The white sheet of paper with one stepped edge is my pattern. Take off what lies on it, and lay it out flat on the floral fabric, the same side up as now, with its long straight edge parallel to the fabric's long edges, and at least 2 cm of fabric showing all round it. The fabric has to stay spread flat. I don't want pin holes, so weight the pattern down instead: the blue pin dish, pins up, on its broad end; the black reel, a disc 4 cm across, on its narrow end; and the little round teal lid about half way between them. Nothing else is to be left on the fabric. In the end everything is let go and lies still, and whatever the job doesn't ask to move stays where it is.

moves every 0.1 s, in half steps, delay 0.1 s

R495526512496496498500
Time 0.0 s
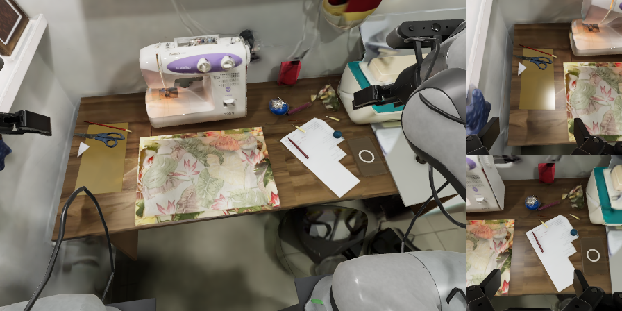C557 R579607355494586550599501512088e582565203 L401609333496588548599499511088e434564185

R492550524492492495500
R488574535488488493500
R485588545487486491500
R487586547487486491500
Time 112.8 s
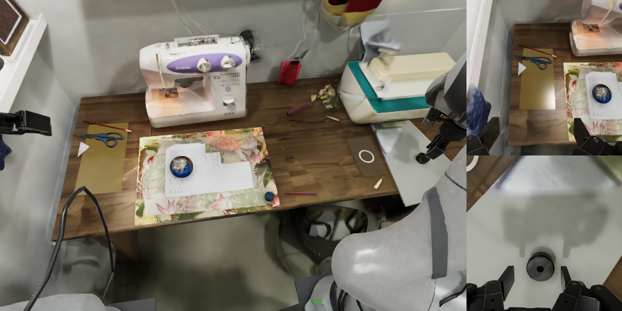C557 R677696381499600498564502577060e605562316 L401609333496588548599499511088e434564185

R508526501
R508526503
R508528503
R508530503
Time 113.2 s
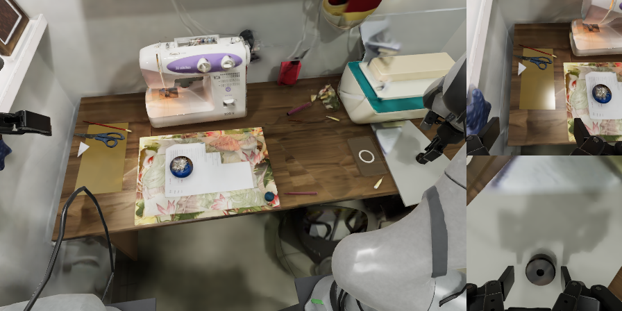C557 R677699381499600498564502577060e606563317 L401609333496588548599499511088e434564185

R508526503
R508520503
R508514505
R508512505
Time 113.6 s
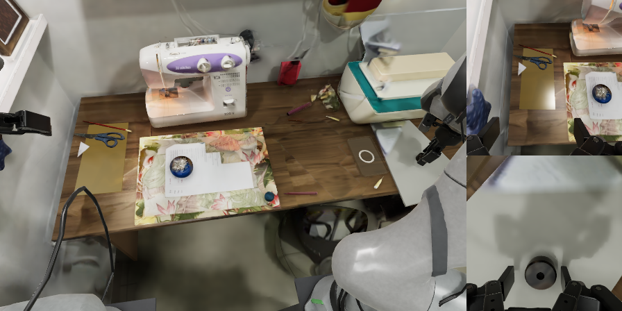C557 R677701381499600499564502577060e606564317 L401609333496588548599499511088e434564185

R506510502
R506508502
R504504502
hold
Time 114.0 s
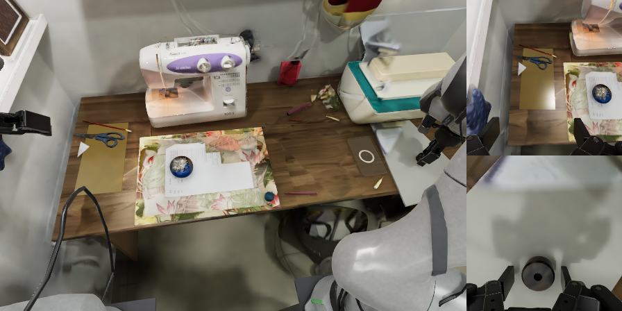C557 R677702381500600499564501577060e607565318 L401609333496588548599499511088e434564185

hold
hold
hold
hold
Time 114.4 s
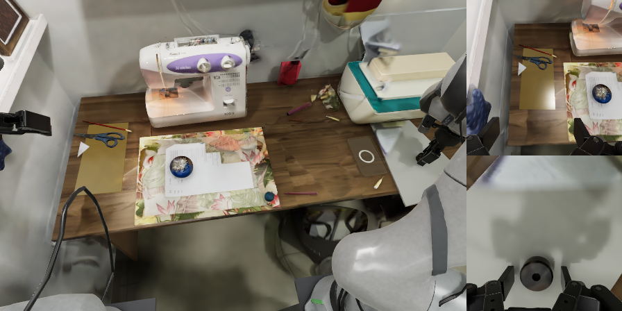C557 R678702381500600499564500577060e607565318 L401609333496588548599499511088e434564185

hold
hold
R498500498500500500460
R498500498500500500460
R498500498500500500460
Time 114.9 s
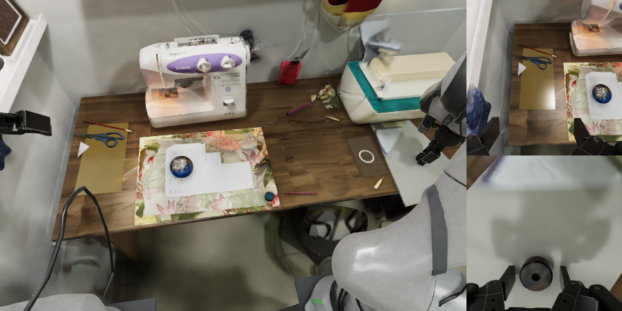C557 R678702381500600499564500577053e607565318 L401609333496588548599499511088e434564185

R498500498500500500460
R498500498500500500461
R498500498500500500461
R498500498500500500461
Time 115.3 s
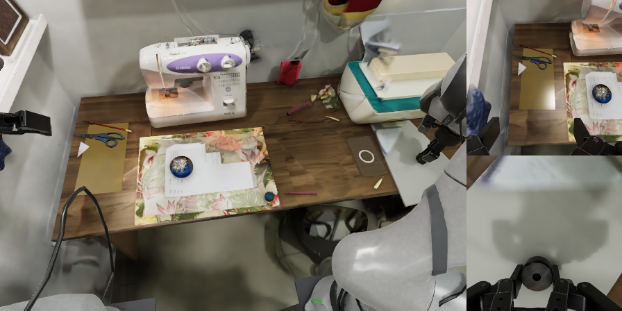C557 R678702381500600499564500577039e607565318 L401609333496588548599499511088e434564185

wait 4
R498476498
R496452498
R466446496500498500490
R437442490500494502490
R421450483498494502490
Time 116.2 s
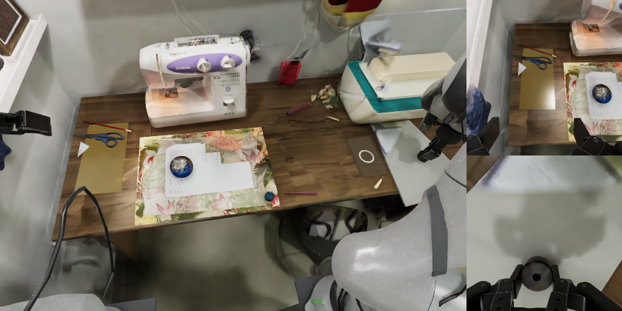C557 R677699382501600501563499577039e606563317 L401609333496588548599499511088e434564185

R401462475496492502490
R396472471496492500490
R396478469496492498490
R396482469498494498490
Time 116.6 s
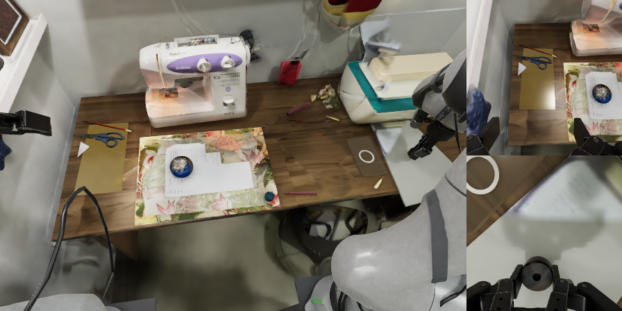C557 R663696382498600500559501581039e600557313 L401609333496588548599499511088e434564185

R396482471498494496490
R400480471498494496490
R400480473500494496490
R400480473500494496490
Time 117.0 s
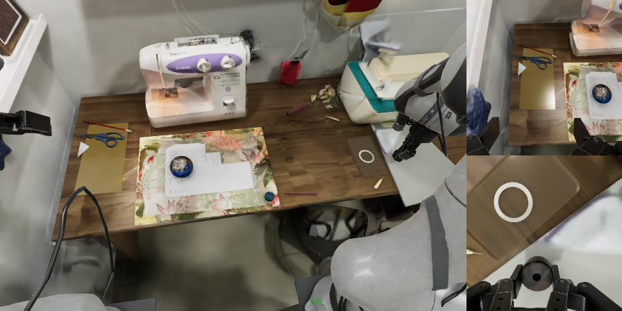C557 R648696380498600500555501584039e595553310 L401609333496588548599499511088e434564185

R404480473500494496490
R402480473500494496490
R401480475500494496490
R403480477500496496490
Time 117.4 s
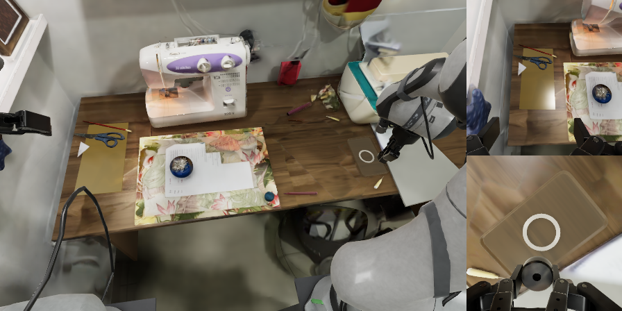C557 R636696378498600499551502586039e590550306 L401609333496588548599499511088e434564185

R403482477500496496490
R403482477502496496490
R407482478502494496490
R405482478502494496490
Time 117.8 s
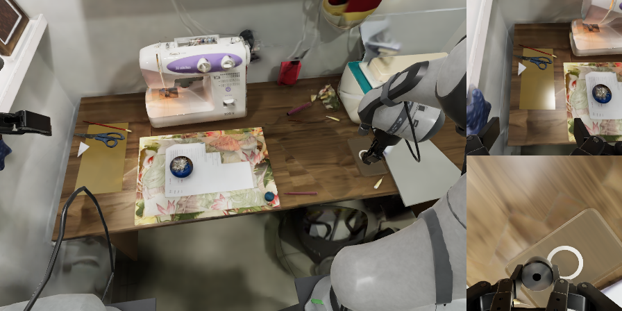C557 R621696376498600499548502588039e586547303 L401609333496588548599499511088e434564185

R405482478502494496490
R407482480502494496490
R407482480502494496490
R405482480502494496490
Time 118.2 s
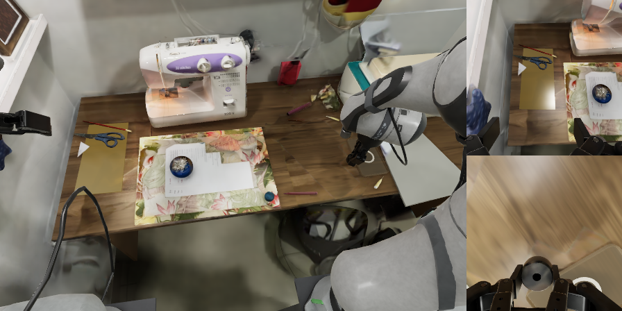C557 R607696374498600499544502590039e582545300 L401609333496588548599499511088e434564185

R409484480502496496490
R407484480502496496490
R407484482502494496490
R411484482502494496490
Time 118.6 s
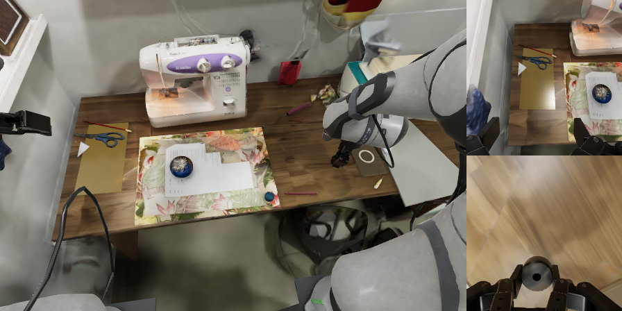C557 R593696373498600498540502592039e579543297 L401609333496588548599499511088e434564185

R409484482502494496490
R409484482502494496490
R411484484504496496490
R411486484504496496490
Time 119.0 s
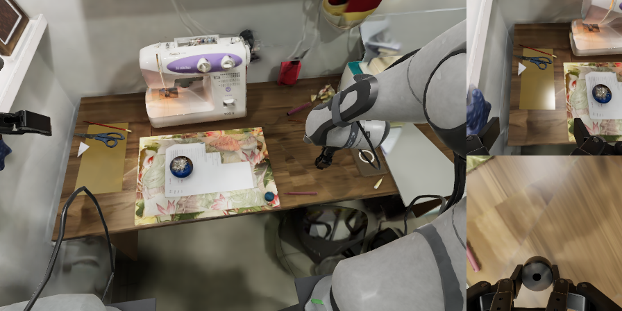C557 R577695371499600498535502594039e575542295 L401609333496588548599499511088e434564185

R409486484504494496490
R413486484502494496490
R411486484502494496490
R411486484502494496490
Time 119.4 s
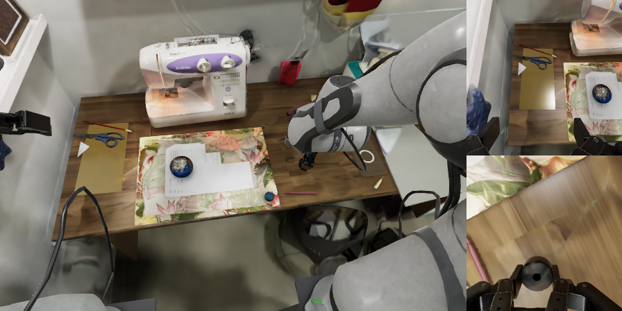C557 R564695369499600498531502595039e572542294 L401609333496588548599499511088e434564185

R415486484504496496490
R413486486504496496490
R411486488504494498490
R412486490502494498490
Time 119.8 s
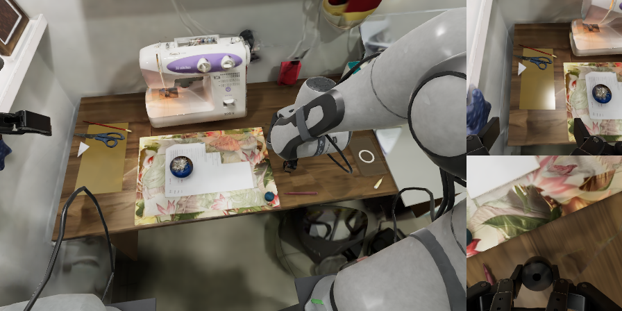C557 R550695367499600498527502596039e569542293 L401609333496588548599499511088e434564185

R412488492502494498490
R408488496502496496490
R410490496502496496490
R408492496502494496490
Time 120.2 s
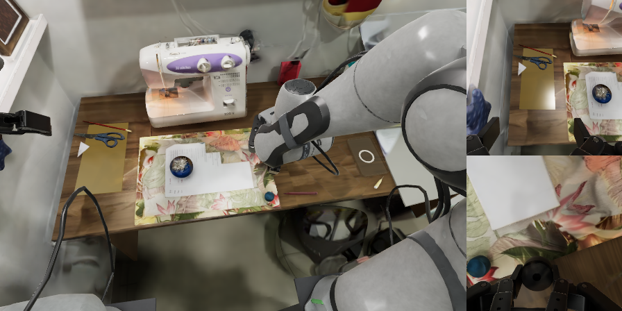C557 R535694364498600500522501597039e565542292 L401609333496588548599499511088e434564185

R406496496500494496490
R410500498498494496490
R438502502
R450510503498498494490
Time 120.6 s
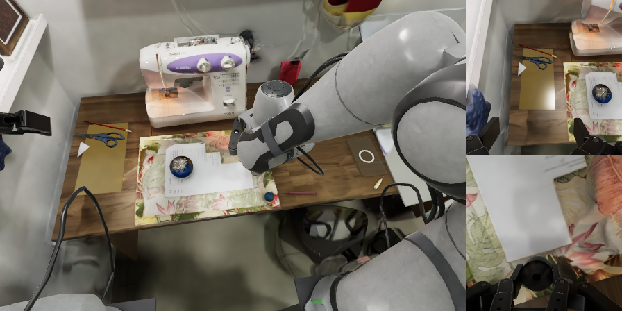C557 R523693363497600501518500598039e562542293 L401609333496588548599499511088e434564185

R460516503498500494490
R460518503498500494490
R460518503
R466516504
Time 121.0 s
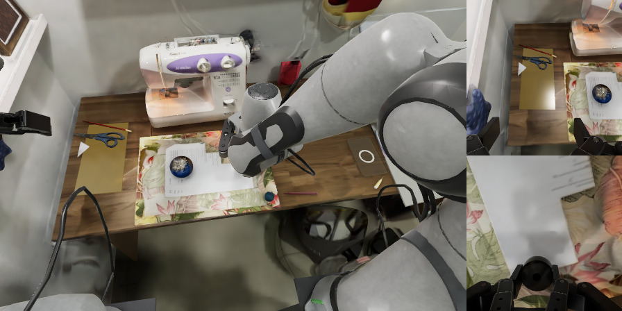C557 R516695362498600500516500599039e560544295 L401609333496588548599499511088e434564185

R478518507
R487518509
R493520510
R495522512
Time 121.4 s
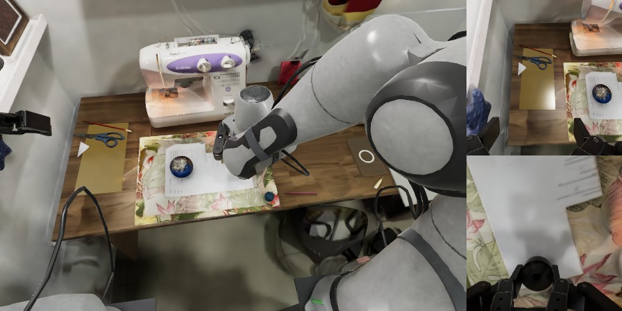C557 R513698361499600499516501599039e558545297 L401609333496588548599499511088e434564185

R495522512
R495522512
R495514514
R495508514
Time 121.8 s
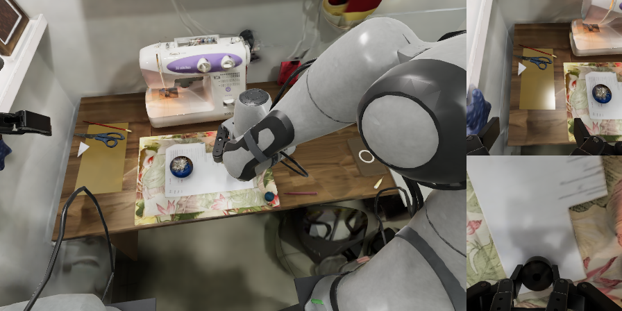C557 R513701361499600499516501599039e557546299 L401609333496588548599499511088e434564185

R497504514
R497502514
R497502514
R497502510
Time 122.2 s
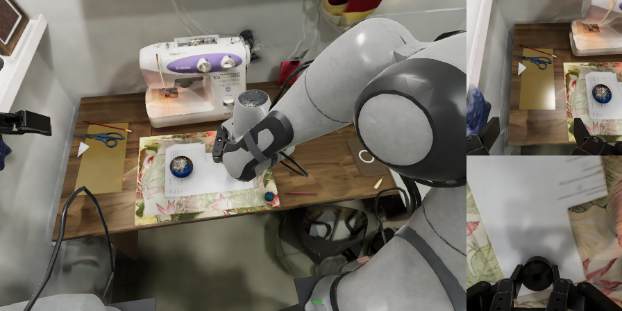C557 R513701362499600499516501599039e557547300 L401609333496588548599499511088e434564185

R498502506
hold
hold
hold
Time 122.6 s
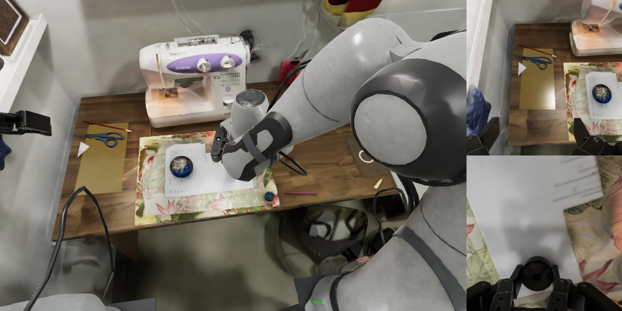C557 R512701363500600500517500599039e556547301 L401609333496588548599499511088e434564185

hold
hold
R500498500500498500516
R500498500500498500516
R500498500500498500516
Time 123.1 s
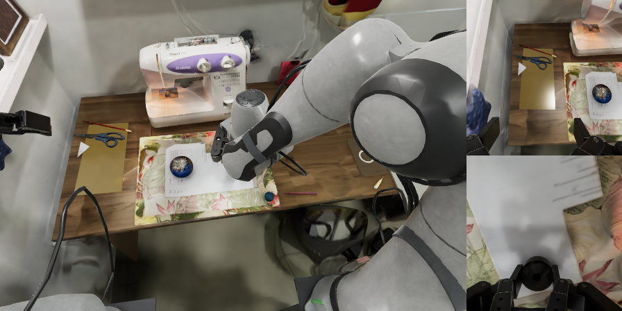C557 R513701363500600500517500599042e556547301 L401609333496588548599499511088e434564185

R502498500498498500510
R502500500
R502500498
hold
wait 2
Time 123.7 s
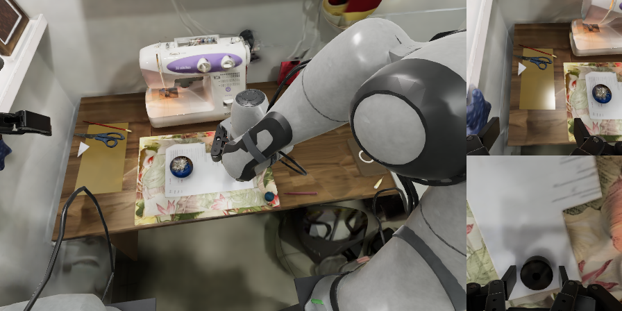C557 R512701363500600500517500599055e556547301 L401609333496588548599499511088e434564185

hold
hold
R502478498
R500454498
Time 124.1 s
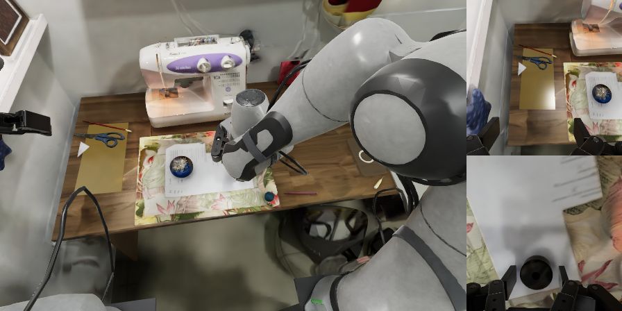C557 R513701363500600500516500599055e557547300 L401609333496588548599499511088e434564185

R517436481
R534422464
R558436444
R575454425
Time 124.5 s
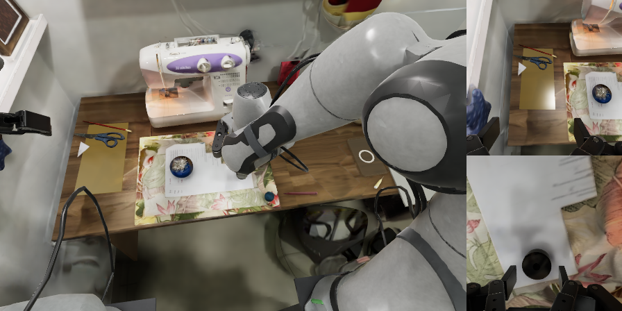C557 R514696363500600499516501599055e559545297 L401609333496588548599499511088e434564185

R578472419
R575482421
R565486430
R554486443506502502500
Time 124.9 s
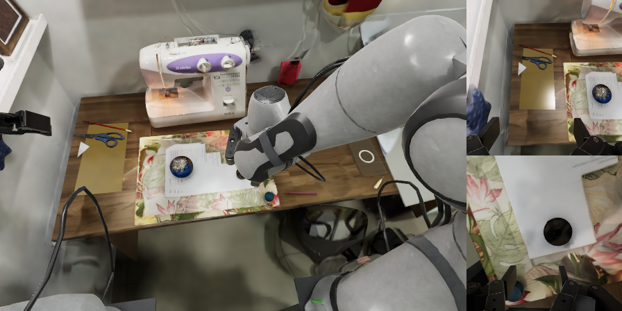C557 R525693352502600496516503599055e563541287 L401609333496588548599499511088e434564185

R543486455508502505500
R534486466508502505500
R530488472508502505500
R526488478508502503500
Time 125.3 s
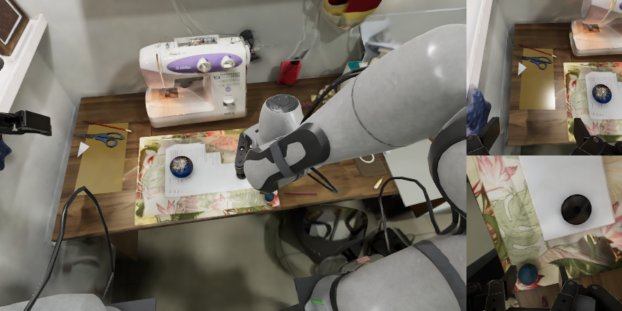C557 R531693347501600496516504599055e566539282 L401609333496588548599499511088e434564185

R523490482508502503500
R521490483508502503500
R521490485508502505500
R523490486508502505500
